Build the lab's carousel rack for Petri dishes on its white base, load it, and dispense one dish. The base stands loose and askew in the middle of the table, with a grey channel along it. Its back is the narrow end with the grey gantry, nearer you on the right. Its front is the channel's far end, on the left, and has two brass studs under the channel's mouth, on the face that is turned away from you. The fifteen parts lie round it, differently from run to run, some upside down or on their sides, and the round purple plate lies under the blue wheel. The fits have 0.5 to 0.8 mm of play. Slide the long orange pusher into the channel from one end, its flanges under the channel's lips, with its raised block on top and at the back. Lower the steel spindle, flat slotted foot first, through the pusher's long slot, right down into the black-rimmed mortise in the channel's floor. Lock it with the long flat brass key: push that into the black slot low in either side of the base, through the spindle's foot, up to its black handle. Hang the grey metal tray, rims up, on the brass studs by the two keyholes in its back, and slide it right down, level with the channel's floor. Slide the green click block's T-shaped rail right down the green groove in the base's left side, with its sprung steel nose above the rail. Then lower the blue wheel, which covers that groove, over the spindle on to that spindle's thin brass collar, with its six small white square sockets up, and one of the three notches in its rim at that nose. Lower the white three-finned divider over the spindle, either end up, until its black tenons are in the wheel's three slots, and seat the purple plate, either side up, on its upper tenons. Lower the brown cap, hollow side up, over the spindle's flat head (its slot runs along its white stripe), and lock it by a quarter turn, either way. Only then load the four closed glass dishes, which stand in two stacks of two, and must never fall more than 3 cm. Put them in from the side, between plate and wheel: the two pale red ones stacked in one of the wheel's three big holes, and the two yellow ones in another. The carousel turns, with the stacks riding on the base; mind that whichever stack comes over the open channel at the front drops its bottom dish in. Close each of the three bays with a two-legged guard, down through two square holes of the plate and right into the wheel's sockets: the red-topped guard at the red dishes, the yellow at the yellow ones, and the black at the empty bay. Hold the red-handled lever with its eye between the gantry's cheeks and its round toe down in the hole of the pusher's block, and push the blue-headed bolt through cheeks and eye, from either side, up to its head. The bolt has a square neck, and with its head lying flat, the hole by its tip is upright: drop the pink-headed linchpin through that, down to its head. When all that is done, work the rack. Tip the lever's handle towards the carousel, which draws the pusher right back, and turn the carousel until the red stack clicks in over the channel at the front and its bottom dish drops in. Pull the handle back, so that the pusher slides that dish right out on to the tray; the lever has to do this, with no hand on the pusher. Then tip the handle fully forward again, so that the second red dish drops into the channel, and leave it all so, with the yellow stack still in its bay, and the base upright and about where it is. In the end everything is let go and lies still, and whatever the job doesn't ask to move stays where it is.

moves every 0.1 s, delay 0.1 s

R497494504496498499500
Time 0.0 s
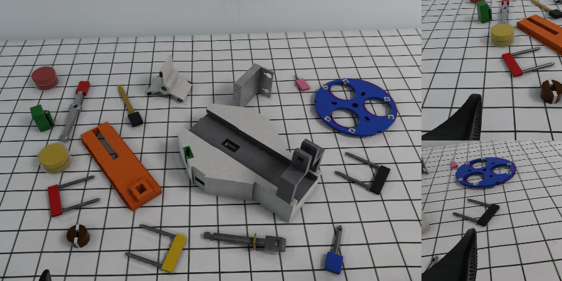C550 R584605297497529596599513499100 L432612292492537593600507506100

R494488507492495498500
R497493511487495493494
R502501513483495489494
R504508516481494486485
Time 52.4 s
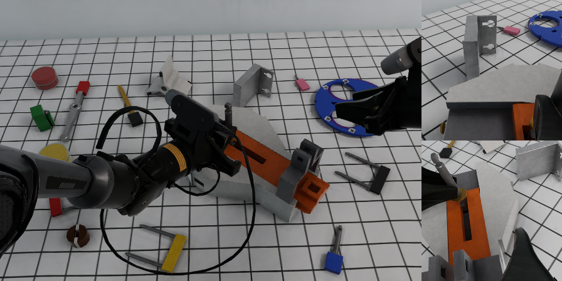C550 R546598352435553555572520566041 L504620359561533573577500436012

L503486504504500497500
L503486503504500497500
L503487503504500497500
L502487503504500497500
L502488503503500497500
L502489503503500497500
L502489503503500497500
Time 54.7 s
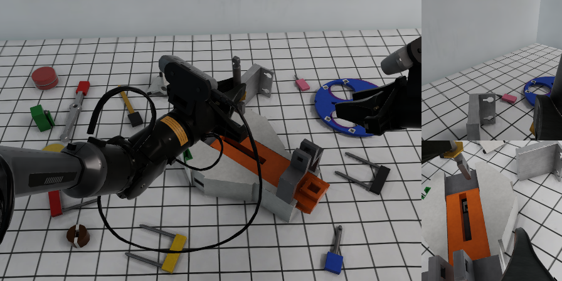C550 R546598352435553555572520566041 L507598363565507576576502435012

L489574490481498515500
L490558492484498513500
L493536495490499509500
L496518498495499506500
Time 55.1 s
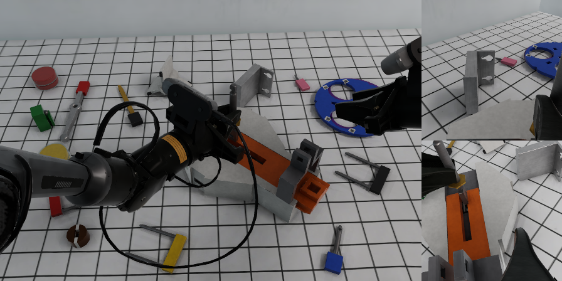C550 R546598352435553555572520566041 L505612361563521575576499435012

L496515498495499505500
L496515498496499505500
L497514498496499504500
L497513499496500504500
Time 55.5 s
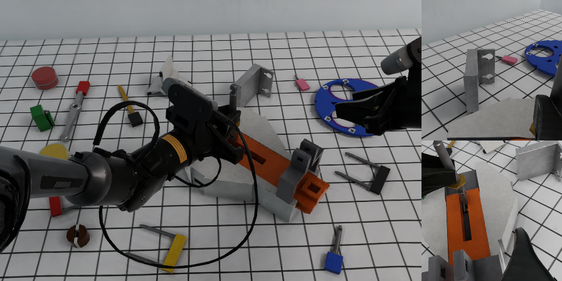C550 R546598352435553555572520566041 L505612360563522575576500435012

L497512499497500503500
L497511499497500503500
L498510498497500502500
L498510498497500502500
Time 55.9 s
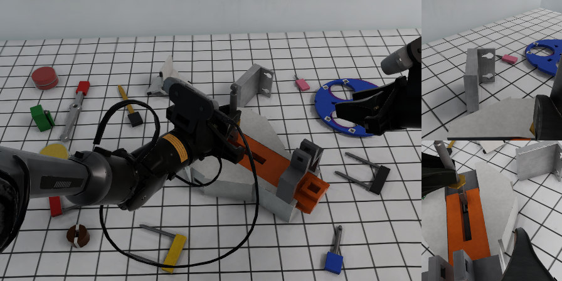C550 R546598352435553555572520566041 L506612361563523574577500436012

L498510498498500501500
L497509499500500500500
L496509499
L496509498501500499500
L496509498502500499500
L496509499502500499500
L496509499
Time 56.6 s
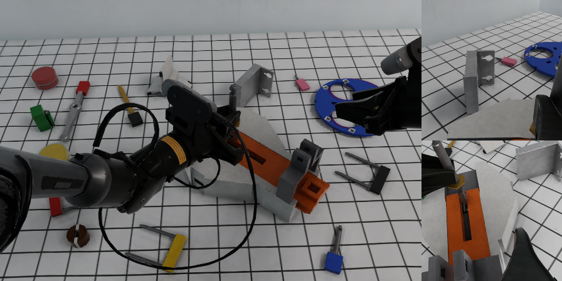C550 R546598352435553555572520566041 L505612360564520575576500435012

L496509500
L497511500
L497512500
L497512499
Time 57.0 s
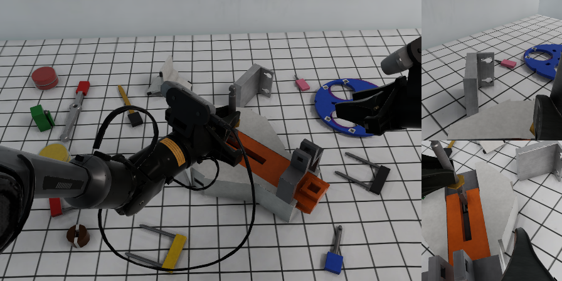C550 R546598352435553555572520566041 L505612360564518575576500435012

L498512498
L497513498
L495513499
L496513500
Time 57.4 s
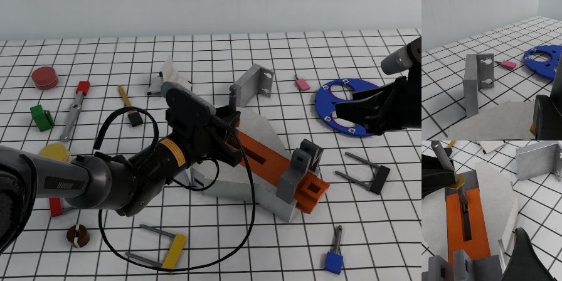C550 R546598352435553555572520566041 L505612360564518575576501435012

L496513502
L498513501
L499514499
L498514498497499501500
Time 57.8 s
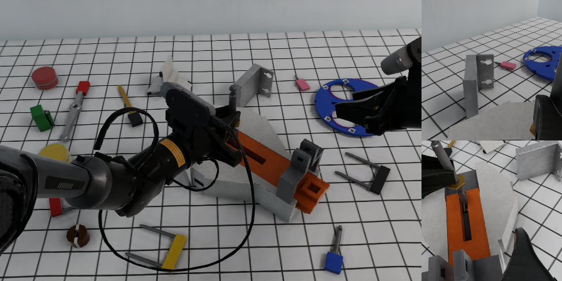C550 R546598352435553555572520566041 L505612360564517575576501435012

L497514497
L495514499497499501500
L494514501
L497513501
L498515501497499501500
L498515500497499502500
L498516499498499502500
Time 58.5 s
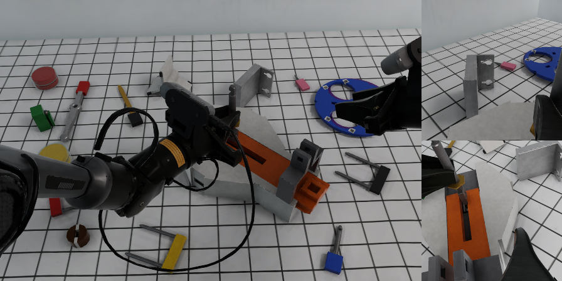C550 R546598352435553555572520566041 L505612360564517575576500435012

L498518499498499502500
L497520499498499502500
L497520499497499502500
L497520498496499503500
L497520498496499503500
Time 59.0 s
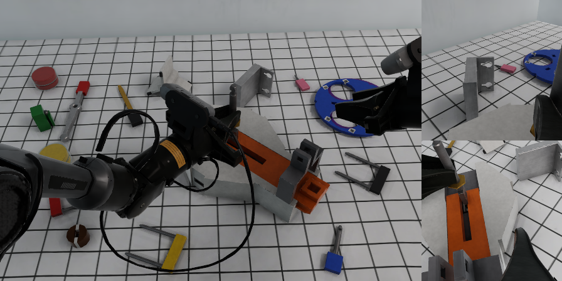C550 R546598352435553555572520566041 L505612360565515575576500435012

L497520498496499503500
L496520498496499503500
L496520498496499503500
L497519498496499503500
L497519498496499503500
L497520498496499503500
L497520498496499503500
L497520498496499503500
L497519498496499503500
L496520498496499503500
L496515498496499503500
L496510498496499503500
L496506498496499502500
L496502498497499502500
L495498498
L498484500
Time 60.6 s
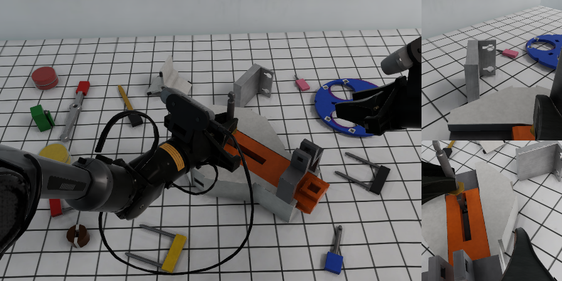C550 R546598352435553555572520566041 L504619359562527574576500435012

L501469503506501494500
L502468504507501493500
L502468505508500493500
L502468505508500493500
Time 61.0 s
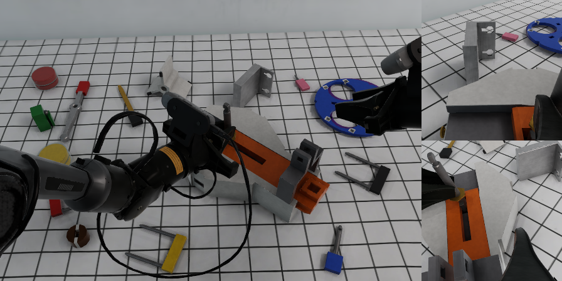C550 R546598352435553555572520566041 L503620358562528573576500435012

L502468505508500493500
L502468504508500493500
L502469504507500493500
L502470504507500493500
L503472505507500494500
L504473505507500494500
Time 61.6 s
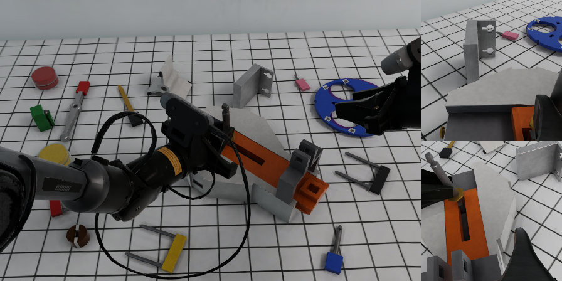C550 R546598352435553555572520566041 L503620358562529573576500435012

L504474505507500494500
L504475505507500494500
L504476505507500495500
L505477505506501495500
L505478505506501495500
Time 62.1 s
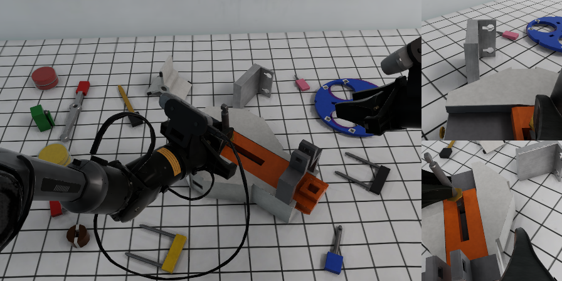C550 R546598352435553555572520566041 L502619358562529573576499435012

L504479505506500495500
L504480504506501496500
L504481504506501496500
L504482504505500496500
L501510500497500502500
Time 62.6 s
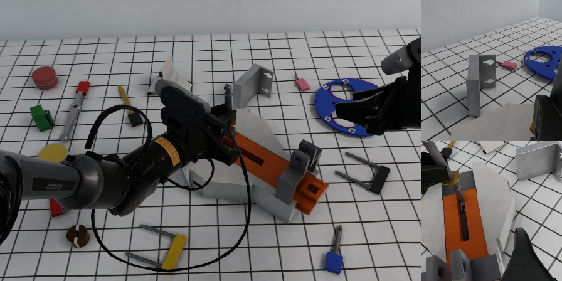C550 R546598352435553555572520566041 L505596361566502575575502434012

L495563495483498512500
L493577494479498516500
L494565494482498514500
L495543495488499511500
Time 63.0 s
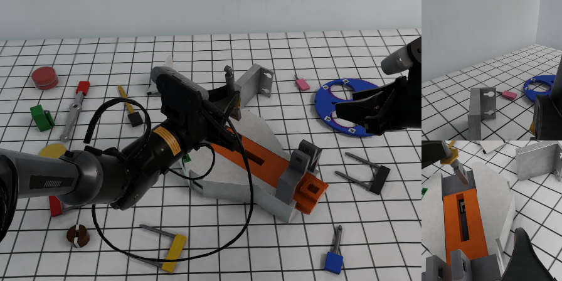C550 R546598352435553555572520566041 L504606361565511576576500435012

L497524497493500507500
L499513499496500505500
L499508499497500503500
L499505500
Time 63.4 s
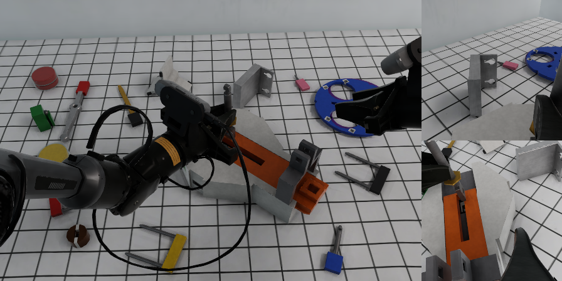C550 R546598352435553555572520566041 L503612360563519575576500435012

hold
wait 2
L500500500
L500500499499501501500
L501500499498501502500
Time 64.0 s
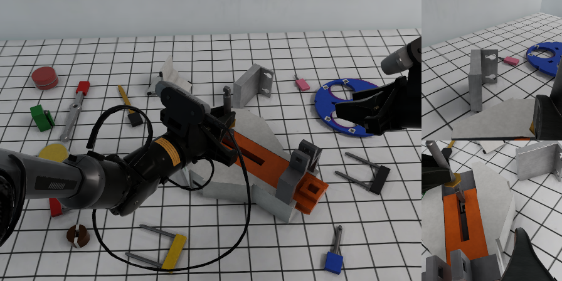C550 R546598352435553555572520566041 L503612360563520575576500435012

L500500499498501502500
L499500499497500502500
L499501499498501502500
L499500499498501502500
